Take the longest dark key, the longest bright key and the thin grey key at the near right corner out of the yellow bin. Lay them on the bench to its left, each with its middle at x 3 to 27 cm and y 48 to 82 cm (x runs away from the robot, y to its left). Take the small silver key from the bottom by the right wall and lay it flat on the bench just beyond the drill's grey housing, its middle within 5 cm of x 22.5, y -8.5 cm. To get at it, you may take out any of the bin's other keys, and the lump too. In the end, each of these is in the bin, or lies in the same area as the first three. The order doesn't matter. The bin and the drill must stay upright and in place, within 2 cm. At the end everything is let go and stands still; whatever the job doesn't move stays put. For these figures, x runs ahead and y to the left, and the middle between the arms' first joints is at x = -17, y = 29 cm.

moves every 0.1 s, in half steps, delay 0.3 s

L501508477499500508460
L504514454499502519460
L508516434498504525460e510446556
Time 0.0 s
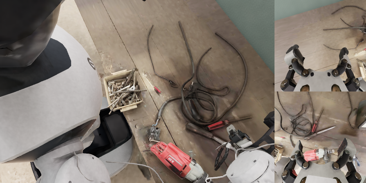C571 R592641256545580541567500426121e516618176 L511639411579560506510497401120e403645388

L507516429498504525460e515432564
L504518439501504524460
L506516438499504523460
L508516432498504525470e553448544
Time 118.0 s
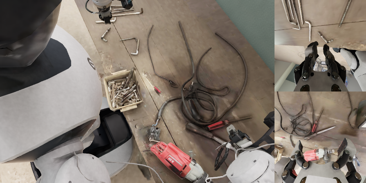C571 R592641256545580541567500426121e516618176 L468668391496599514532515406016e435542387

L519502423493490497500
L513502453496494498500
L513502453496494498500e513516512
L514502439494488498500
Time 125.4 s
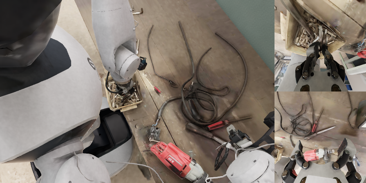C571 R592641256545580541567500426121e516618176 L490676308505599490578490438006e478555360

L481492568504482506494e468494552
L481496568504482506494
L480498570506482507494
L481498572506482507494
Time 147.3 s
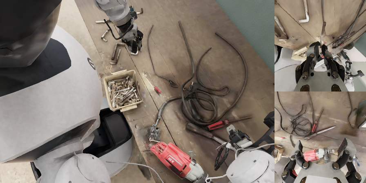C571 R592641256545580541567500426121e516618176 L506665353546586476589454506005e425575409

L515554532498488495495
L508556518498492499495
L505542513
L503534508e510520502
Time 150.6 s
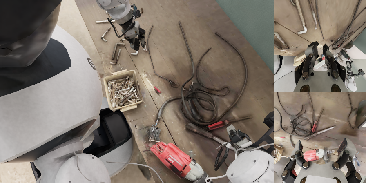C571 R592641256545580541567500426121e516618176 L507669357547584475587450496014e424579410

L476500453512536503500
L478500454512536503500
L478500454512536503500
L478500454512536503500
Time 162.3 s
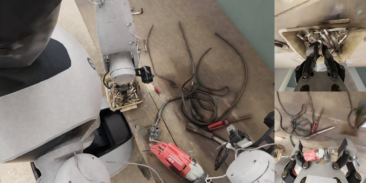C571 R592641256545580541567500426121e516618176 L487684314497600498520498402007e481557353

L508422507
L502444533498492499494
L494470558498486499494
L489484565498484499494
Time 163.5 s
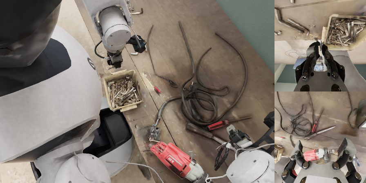C571 R592641256545580541567500426121e516618176 L479667337493600493537496407006e459544375

L492498546498488499494e461508538
L485500559497486501494
L479500571497482501494
L490498546498488499494
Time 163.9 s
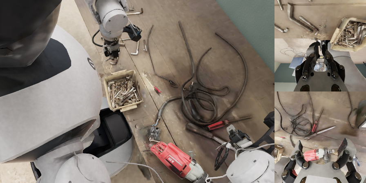C571 R592641256545580541567500426121e516618176 L475667348493599491545495411006e450544382

L489498547498488499494
L484500560497486501494
L479500573499480502494e440510531
L491498548500488500494e459510522
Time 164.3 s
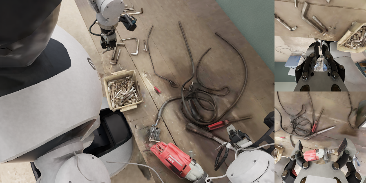C571 R592641256545580541567500426121e516618176 L471667358492599488553494415006e441544387

L490498546498488499494
L484500560498486499494
L479500573497482501494
L488500549500488500494
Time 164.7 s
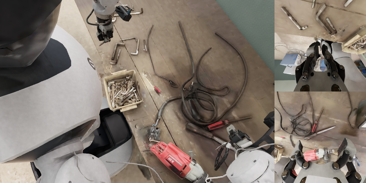C571 R592641256545580541567500426121e516618176 L467667369491599486560494420006e433545391

L488500551500488500494
L481498561497486501494
L476500574499480502494
L488500549501488498494e473508508
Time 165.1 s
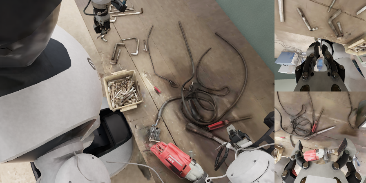C571 R592641256545580541567500426121e516618176 L463667378491598483567494426006e428545392

L486500550500488500494e475508509
L479498561497486501494
L475500576499482502494
L486500550500488500494
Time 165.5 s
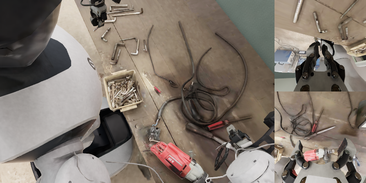C571 R592641256545580541567500426121e516618176 L459667388491598481573494432006e423546393

L486500550500488500494
L479500561499486502494
L473502577501484503494
L481502551500490500494
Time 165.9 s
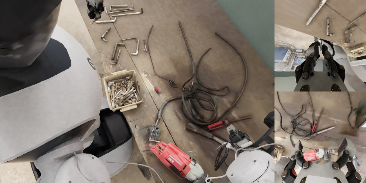C571 R592641256545580541567500426121e516618176 L454667400491597477580493440006e420547394

L482512549500488500494
L478520558499486502494
L472524568498484504494
L480544548499490502494
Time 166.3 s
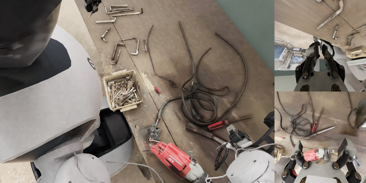C571 R592641256545580541567500426121e516618176 L450667410492597476585494448006e419550396

L488558530500494500494
L493556517
L496542516502498501494
L500534511
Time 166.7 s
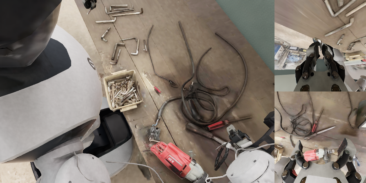C571 R592641256545580541567500426121e516618176 L446675419493596474589494454006e419556401

L500530506
L500526504
L500522504
L501518507
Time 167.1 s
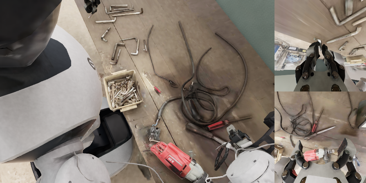C571 R592641256545580541567500426121e516618176 L446682420492596474589495455006e420562404

L500514506
L500512506
L501512507
L501514507
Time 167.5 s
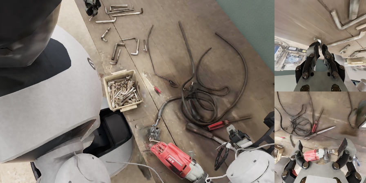C571 R592641256545580541567500426121e516618176 L446686420492596474589495455006e421565406

L501512507
L500506506
L500504506
L500504506
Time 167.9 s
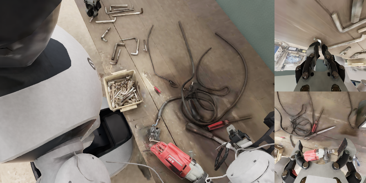C571 R592641256545580541567500426121e516618176 L446688420492596474589495455006e421567406

L500504506
L500504506
L500504506
L500504506
L500504506
L500504506501498498514
L500504506501498498507
L500502506
L500502506
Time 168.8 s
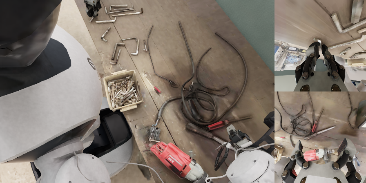C571 R592641256545580541567500426121e516618176 L446688420493596474589495455008e421567406

L498500504
hold
hold
L502472501
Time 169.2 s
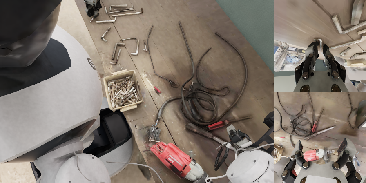C571 R592641256545580541567500426121e516618176 L446688421493596474590494456013e421567406

L500446500
L506414496
L509398489
L521424470505502498500
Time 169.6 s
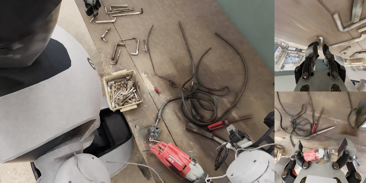C571 R592641256545580541567500426121e516618176 L445685421493596474590495456013e420565405

L528458449507502499500
L528476436503502497500
L533486436503502497500
L534494434505502498500
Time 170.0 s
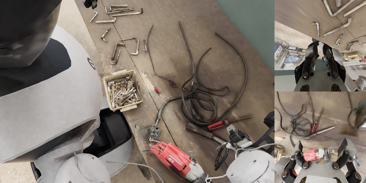C571 R592641256545580541567500426121e516618176 L449669415493597476589495456013e418552398

L533498429505504498500
L520498456
L520498456
L528498447504500500500
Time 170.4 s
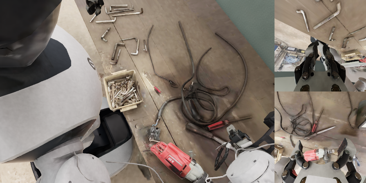C571 R592641256545580541567500426121e516618176 L455668402495598480589495455013e418549396

L533500431505504498500
L518500456
L518500456
L526500446503500499500
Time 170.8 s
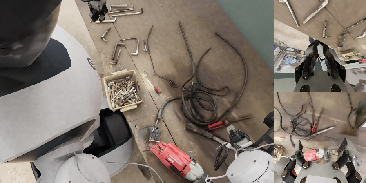C571 R592641256545580541567500426121e516618176 L461668392496598483589496454013e419548395

L531500430503502497500e519508508
L516500455
L516500455503504499500
L527502444
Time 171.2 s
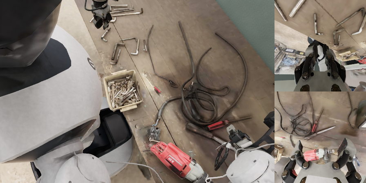C571 R592641256545580541567500426121e516618176 L465668382497599485589495454013e422549396

L531502429504504500500e560492486
L517502457e550482479
L515500459504506500500
L525500445
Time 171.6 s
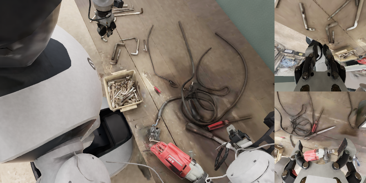C571 R592641256545580541567500426121e516618176 L471668371499599487588495454013e427550396

L528502432503504499500
L515502459e547488474
L516502457503504499500e550486469
L525500445506502500500
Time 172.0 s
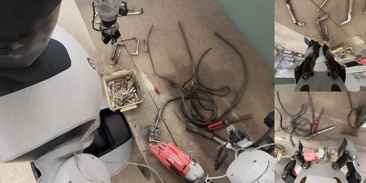C571 R592641256545580541567500426121e516618176 L476668361500599490588496452013e438548392

L530500432504504500500
L519502458
L519502458503504499500
L526502446505502498500
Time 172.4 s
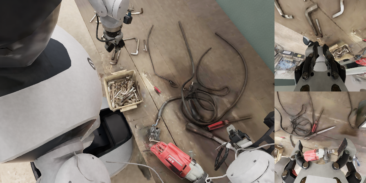C571 R592641256545580541567500426121e516618176 L480668351500600492587496452013e448546385

L534500434505504498500
L519500458
L522500457503504497500
L527502444505502498500
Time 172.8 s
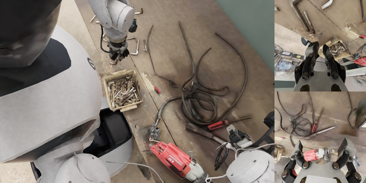C571 R592641256545580541567500426121e516618176 L485669341501600495587497451013e457546378

L533502431505504498500
L521502459e528510473
L520504461503504499500e528512475
L522508453
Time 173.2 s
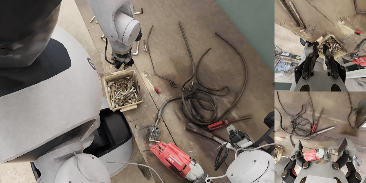C571 R592641256545580541567500426121e516618176 L490669330502600498586497450013e465546370

L523508449503502499500
L519508460503502497500
L510504476
L503512488
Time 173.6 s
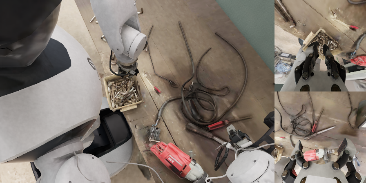C571 R592641256545580541567500426121e516618176 L494670323503600500586497449013e471548364

L503520493
L502522494
L501520498
L501516498
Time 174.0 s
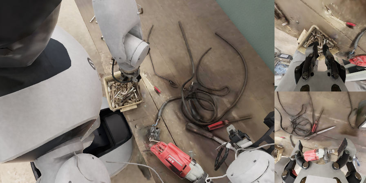C571 R592641256545580541567500426121e516618176 L496672318504600500585497448013e474550359

L499514497
L501512498
L501512498e511516505
L501512498e511516505
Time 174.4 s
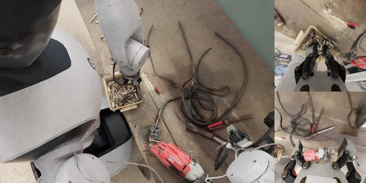C571 R592641256545580541567500426121e516618176 L496675318504600500585497448013e476552358

L499508497
hold
hold
hold
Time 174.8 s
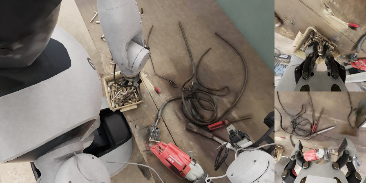C571 R592641256545580541567500426121e516618176 L496677317504600501585497448013e478554358

hold
L498504499502500501500
L500508500
L500510500
L499512502500502500500
L499512502
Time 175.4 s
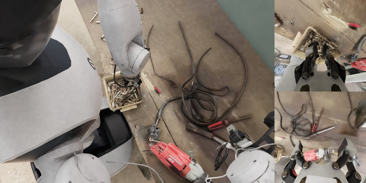C571 R592641256545580541567500426121e516618176 L496678317504600501585497448013e479555358

L497512501
L498510499
L498510499
L500510500
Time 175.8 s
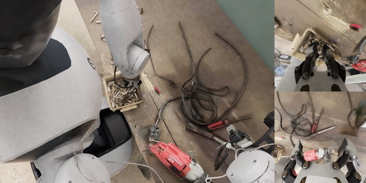C571 R592641256545580541567500426121e516618176 L497680317504600501585497447013e480556357

L499510502
L499510502
L499512502
L499510502
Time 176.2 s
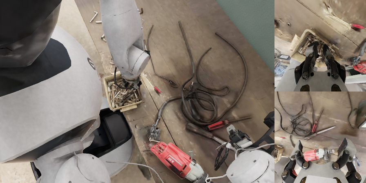C571 R592641256545580541567500426121e516618176 L496682317504600501585497447013e481558357

L498506499
L496504500
L496502500
L496502500
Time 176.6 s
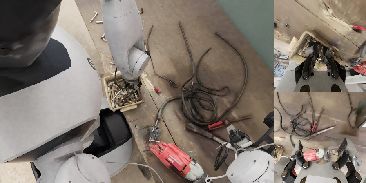C571 R592641256545580541567500426121e516618176 L497684317504600501585497447012e481559357

L495502502
L495502502
L495500502
L496500500
L497500501502500501488
L497500501502500501488
L500500500500500500494
L500500500500500500494
